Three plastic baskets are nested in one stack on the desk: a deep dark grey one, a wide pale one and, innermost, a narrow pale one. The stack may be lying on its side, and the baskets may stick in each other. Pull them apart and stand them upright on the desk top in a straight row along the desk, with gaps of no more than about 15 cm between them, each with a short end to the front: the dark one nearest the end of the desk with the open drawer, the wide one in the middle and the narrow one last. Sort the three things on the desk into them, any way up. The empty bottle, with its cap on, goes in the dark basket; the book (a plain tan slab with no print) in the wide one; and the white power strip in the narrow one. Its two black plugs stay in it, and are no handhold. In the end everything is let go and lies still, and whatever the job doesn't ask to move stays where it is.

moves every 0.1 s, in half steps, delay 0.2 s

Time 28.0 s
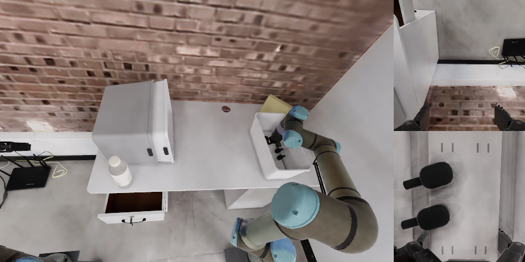C553 R633713383500600501400500492087 L357659330496587549401501490088

R500490500
R500494500
hold
hold
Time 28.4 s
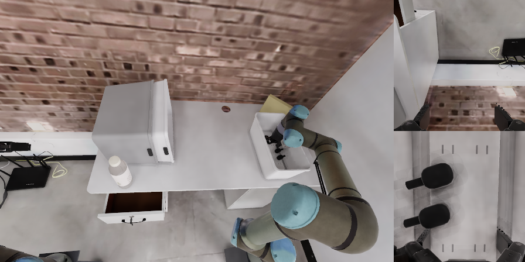C553 R633711383500600500400500492087 L357659330496587549401501490088

R500480502
R499432506
R497368506
R492320497
R486306482500500502500
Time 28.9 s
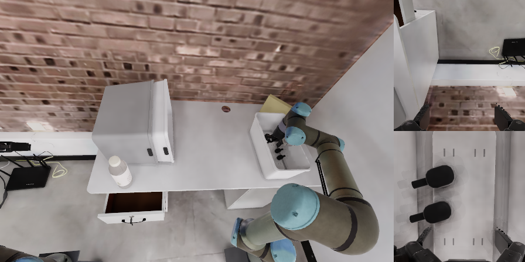C553 R633708383500600500400500492087 L357659330496587549401501490088

R480328472
R483380476
R492444487
R498486496
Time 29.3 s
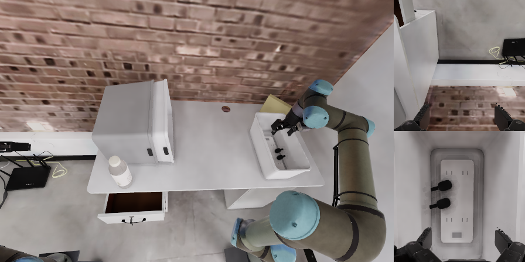C553 R631673380499600500400499492087 L357659330496587549401501490088

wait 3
R497500504502500502500
R488502518506504501500
R476504535512508502500
R461508555517512504500
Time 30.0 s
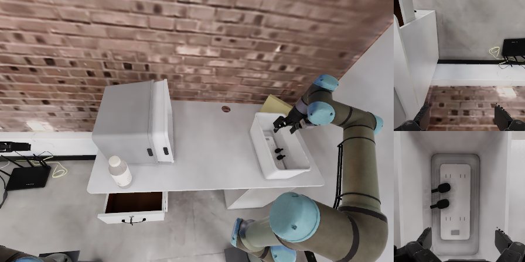C553 R630668379499600500400499492087 L357659330496587549401501490088

R445510572521514507500
R428510586526518511500
R411508594530520514500
R396504598533520518500
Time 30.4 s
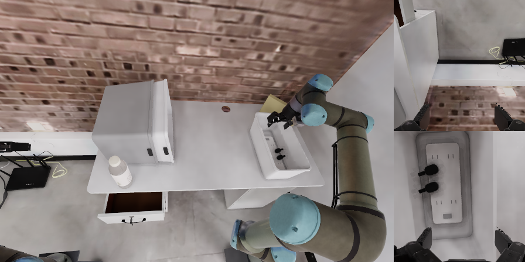C553 R622669390496599513400496500087 L357659330496587549401501490088

R378500600533520522500
R361494597534520528500
R346488588535518536500
R332480576533516540500
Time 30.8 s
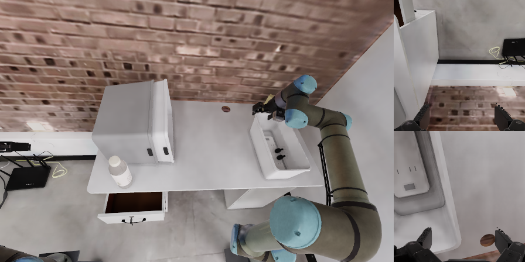C553 R603669407488593534402484510087 L357659330496587549401501490088

R322474559530512545500
R312468540526508549500
R309466521523504552500
R308462501519500554500
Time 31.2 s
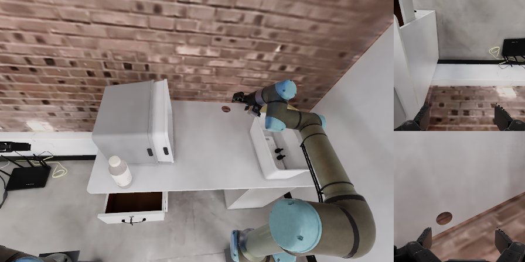C553 R573664420470579554411457513087 L357659330496587549401501490088

R312460480515496553500
R319460459511492553500
R327462442507490552500
R344466429502486548500
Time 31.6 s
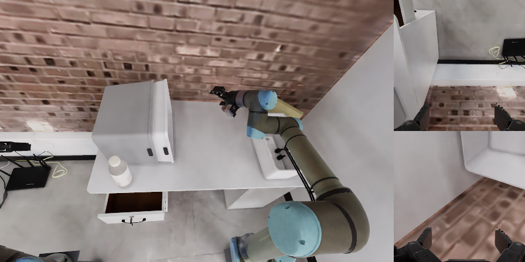C553 R539657420447558562430429506087 L357659330496587549401501490088

R359468421500484544500
R376472417499482538500
R393478419496484535500
R412484425495484527500
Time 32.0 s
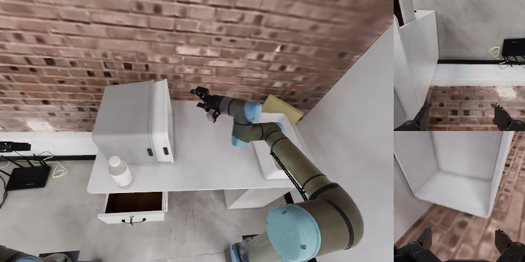C553 R511650407428537558454411499087 L357659330496587549401501490088

R433488436495486523500
R451492450498490514500
R472498469497494510500
R486502488
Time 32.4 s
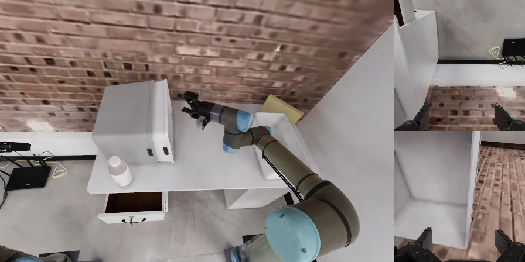C553 R496646394417525550470405497087 L357659330496587549401501490088

R498504498
hold
hold
hold
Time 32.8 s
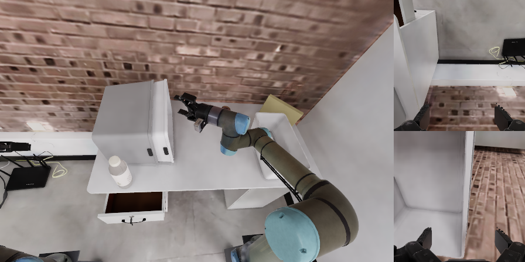C553 R493645391415523548473404497087 L357659330496587549401501490088

R471506508
R415516517
R389518518502500500500
R425514512
R476506503
hold
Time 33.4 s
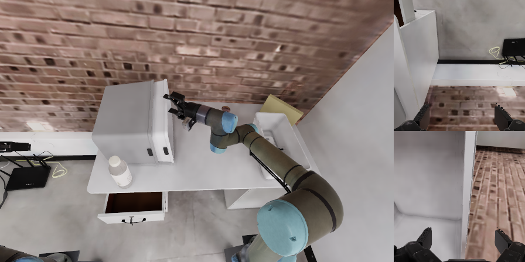C553 R482648393415523548473404497087 L357659330496587549401501490088

hold
hold
R500500500500500500460
R500500500500500500460
R500500500500500500460
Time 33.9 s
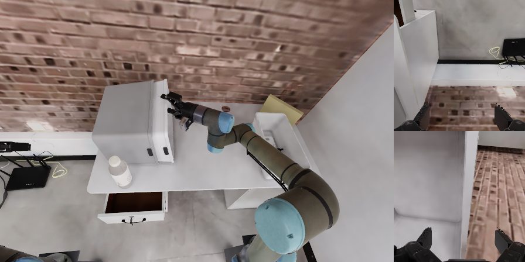C553 R479648394416522549473404497086 L357659330496587549401501490088

R500500500500500500460
R500500500500500500460
R500500500500500500460
R500500500500500500471
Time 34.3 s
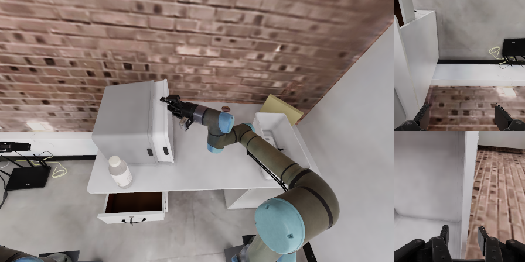C553 R479648394416522549473404497036 L357659330496587549401501490088

R500500500500500500486
R500500500500500500491
R500500500500500500491
R500500500500500500491
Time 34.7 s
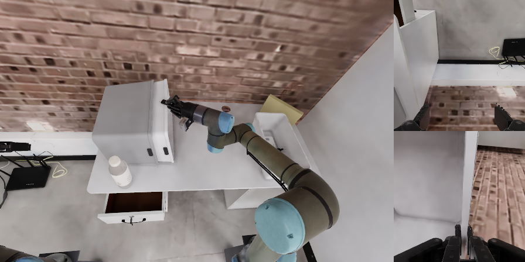C553 R479648394416522549473404497009 L357659330496587549401501490088

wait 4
R504500501
R508500501
R510500503
R512498502
R510498503
R512496500
R510496501
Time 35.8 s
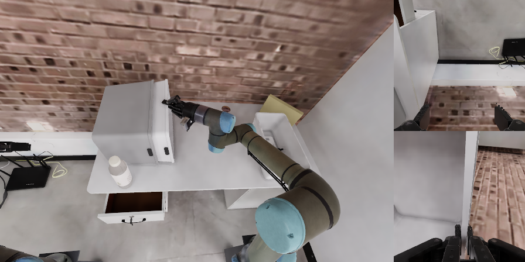C553 R480648394415522548473404497009 L357659330496587549401501490088

R510496501
R506496501
R506494501
R506494501
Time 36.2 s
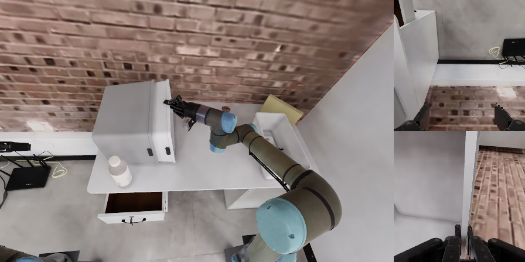C553 R482648394415523548473404497009 L357659330496587549401501490088

R508494501
R508494499
R508494499
R508494499
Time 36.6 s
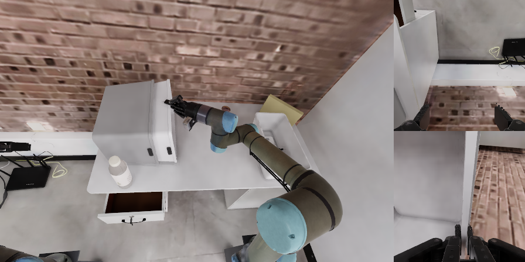C553 R483648394416523548473404497009 L357659330496587549401501490088

R508494499
R506494499
R506494499
R504494499
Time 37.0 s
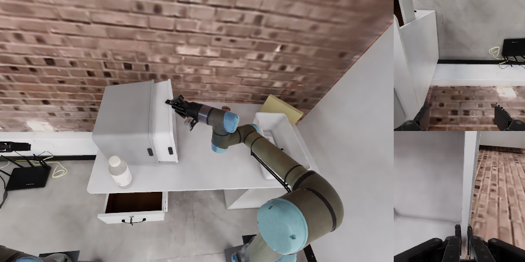C553 R484648394416523548473404497009 L357659330496587549401501490088

R504494499
R502494500
R502494500
R502496500
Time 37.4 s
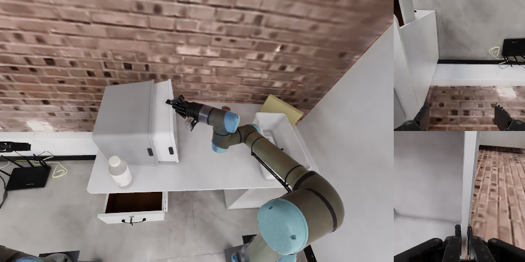C553 R485648394416523549473404497009 L357659330496587549401501490088

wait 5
R531496506
R597486516
R656476520498500502491
R647476515
R579488506
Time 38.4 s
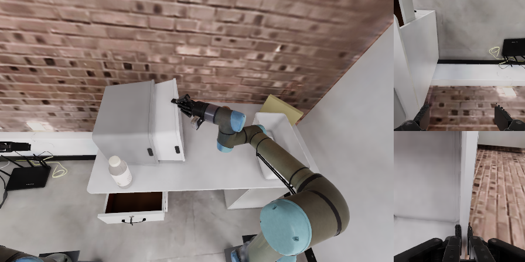C553 R495646396415522549473404497008 L357659330496587549401501490088

R522498501
hold
hold
hold
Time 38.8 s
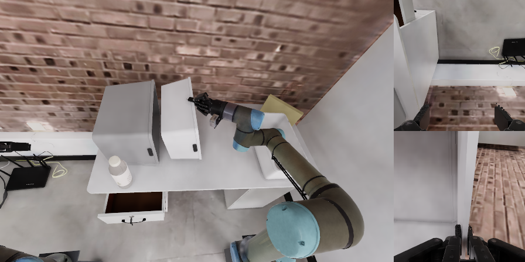C553 R509644397415522549474404497008 L357659330496587549401501490088

R498500500
R494498503501502494492
R491494505502506486492
R490488503503508477492
R492486499504508469492
R493486491503508461492
R497488480504506455492
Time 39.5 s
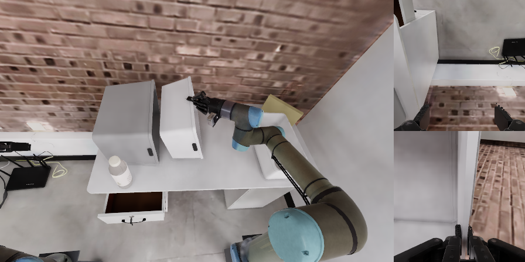C553 R508643398419529551464407498008 L357659330496587549401501490088

R504488465504504451492
R514490454505502447492
R521488443505498447492
R528490438503496447492
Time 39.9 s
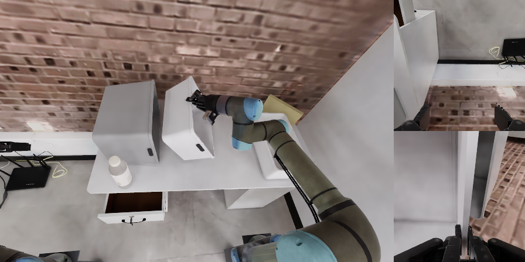C553 R508642394433549555440420498008 L357659330496587549401501490088

R532488437502494451492
R533488441503494457492
R528490452502494467492
R520492469501494480492
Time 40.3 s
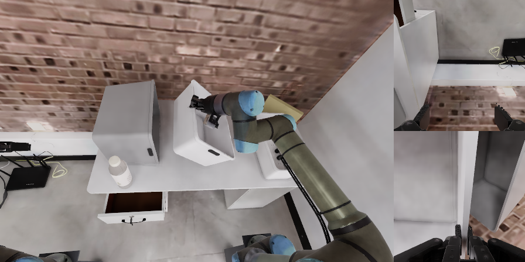C553 R512641384448566554419441495008 L357659330496587549401501490088

R508494487501498492492
R504496498
hold
hold
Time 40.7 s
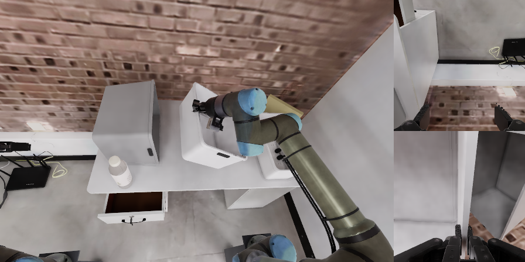C553 R516639378457573554412454492008 L357659330496587549401501490088

hold
R504512499499500496492
R516548498502502484492
R532596496502504466492
R549634490504504449492
R562646482504502439492
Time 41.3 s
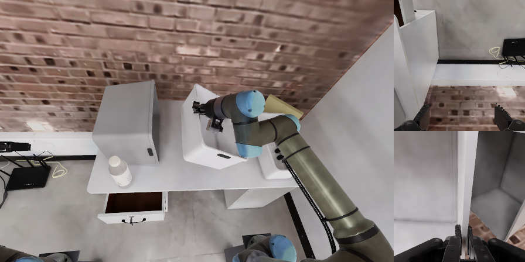C553 R517642378459574554410456492008 L357659330496587549401501490088

R571644473504500435492
R569624471504500437492
R559594472503498447492
R540558481504498465492
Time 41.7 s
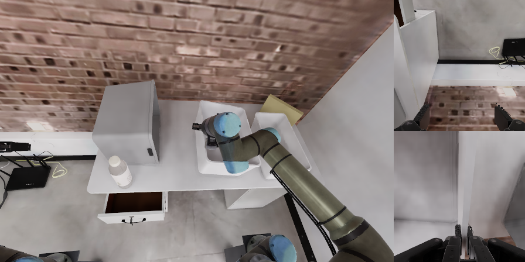C553 R527666375488582557401490493008 L357659330496587549401501490088

R519526491502498484492
R504508499
hold
hold
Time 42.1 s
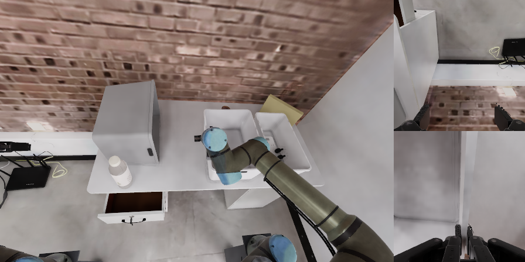C553 R535678371508581558401515493008 L357659330496587549401501490088

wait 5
R498502500
R498506500500500502491
R496510499
R496512499501498504491
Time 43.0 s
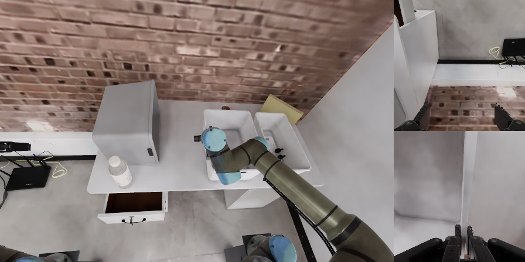C553 R535679371508581558401515492009 L357659330496587549401501490088

R498508498500498502540
R500504500500498500540
R502500500500500500540
R502500498500500500534
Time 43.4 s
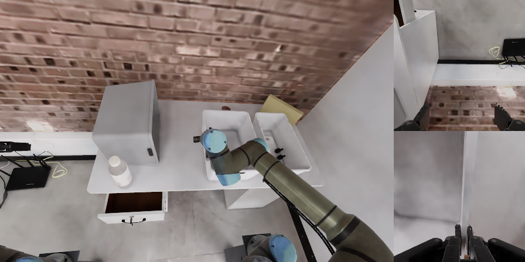C553 R534680371506581559401514491009 L357659330496587549401501490088

R500488498498500500522
R502476498498500500510
R500466500
R502466500
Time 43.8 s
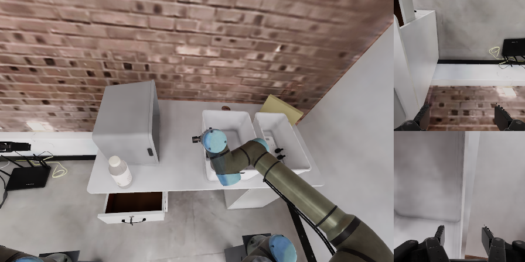C553 R534679371506581558401514491055 L357659330496587549401501490088

R500464500
R500464500
R500466500
R500468500
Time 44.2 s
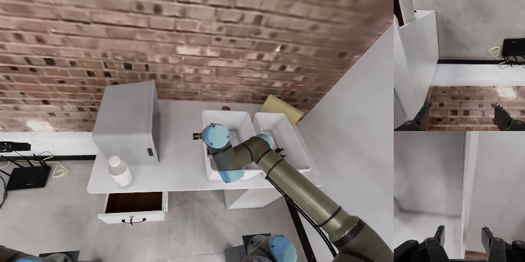C553 R534673371506581558401514491055 L357659330496587549401501490088

R500480500
R500490500
hold
hold
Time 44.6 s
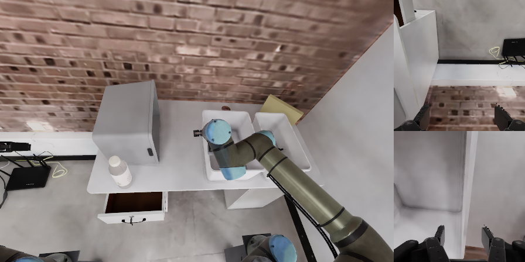C553 R534669371506581558401514491055 L357659330496587549401501490088

R492500503501502504500
R472500516502504518500
R438500532505508538500
R406500550505510556500
R383494560505512570500
R369480565502510580500
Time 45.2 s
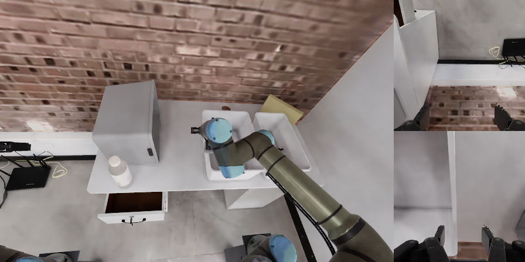C553 R528668374496580560400499494055 L357659330496587549401501490088

R363466564501506589500
R362452558500500591500
R373444545497496587500
R387440529492490582500
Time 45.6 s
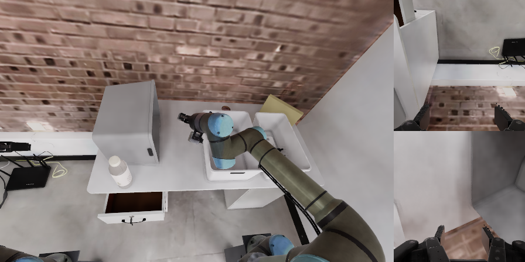C553 R504664385461568562413451499055 L357659330496587549401501490088

R407440516491486574500
R426446504492482564500
R447456493492482549500
R463470491494484535500
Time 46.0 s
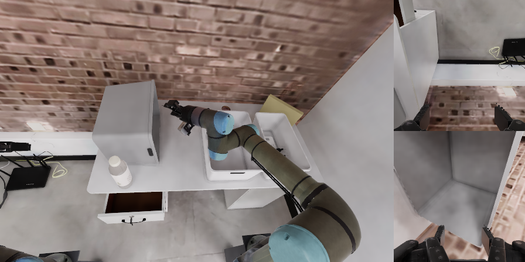C553 R484653390429542557448415497055 L357659330496587549401501490088

R479484493497490521500
R492494497499496508500
hold
hold
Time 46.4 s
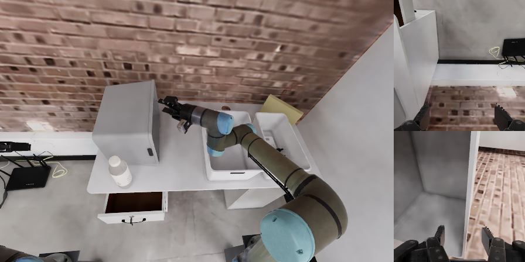C553 R478647389417527549467406496055 L357659330496587549401501490088

hold
hold
R471506510
R416514521
R388522523
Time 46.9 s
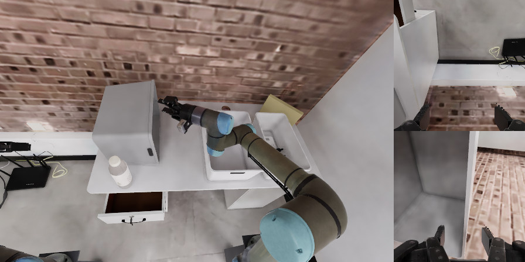C553 R478647389417527549467406496055 L357659330496587549401501490088

R423516512
R476508503
R500502500
hold
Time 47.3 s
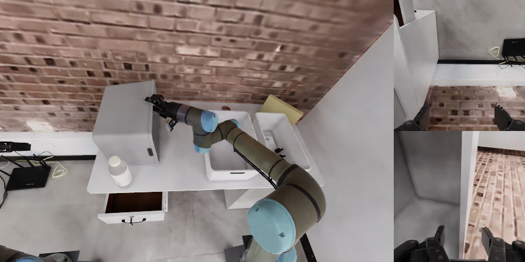C553 R463650392417527549467406496055 L357659330496587549401501490088

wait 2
R500502498500500500460
R500502498500500500460
R500500500500500500460
R500498500500500500463
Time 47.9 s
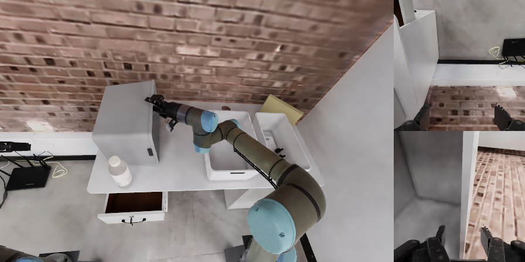C553 R464650392417527549467406496045 L357659330496587549401501490088

R500498500500500500478
R500500500500500500488
R500500500500500500488
R500500500500500500488
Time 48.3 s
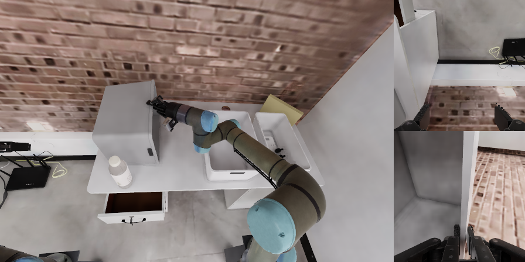C553 R463650392417527549467406496012 L357659330496587549401501490088

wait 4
R500488500
R500476500
R500466500
R500462500
R500462500
R500462500
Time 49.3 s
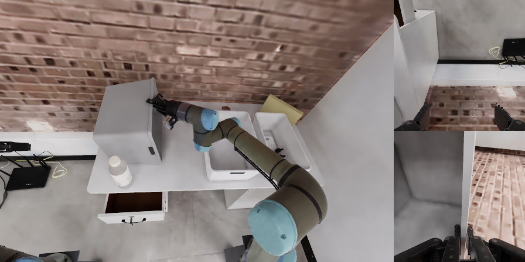C553 R463646392417527549467406497010 L357659330496587549401501490088

R500462498
R500464498
R500474498
R500486500
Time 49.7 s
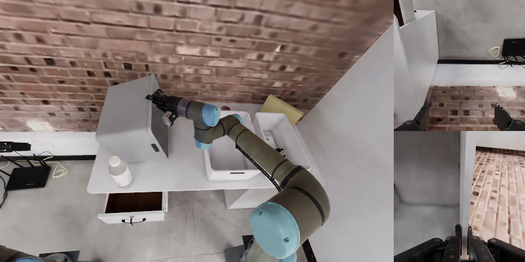C553 R463641392417527549467406497008 L357659330496587549401501490088

R500492500
R500492500
R500494500
R500494500
R500496500
R500496500
hold
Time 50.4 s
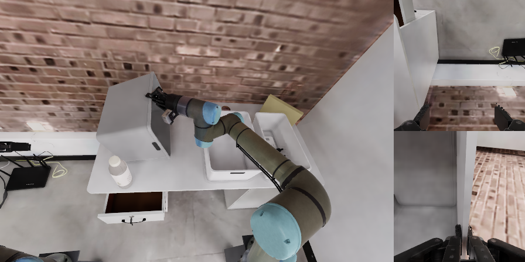C553 R463639392417527549467406497008 L357659330496587549401501490088

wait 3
R500498500
R499494504499500496492
R496486513499502492492
R492478519500504486492
R491472521502506482492
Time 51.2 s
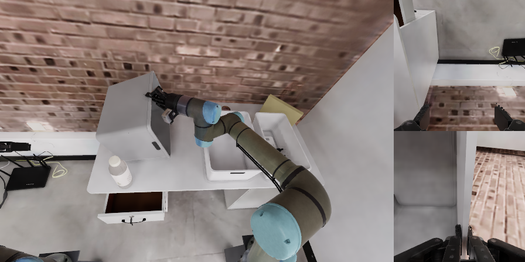C553 R463637392417528549466406496008 L357659330496587549401501490088

R491472521501506478492
R493468521501506474492
R496464517502504469492
R501460510502504466492
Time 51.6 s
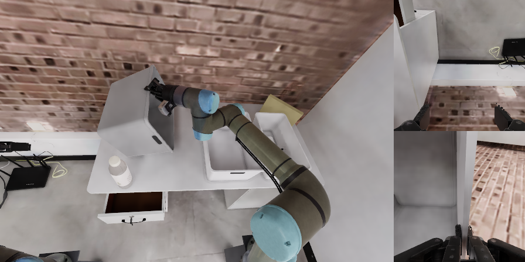C553 R462631396423536552456410497008 L357659330496587549401501490088

R506458501501502464492
R513456492501502462492
R520458485503500461492
R527458476503500459492
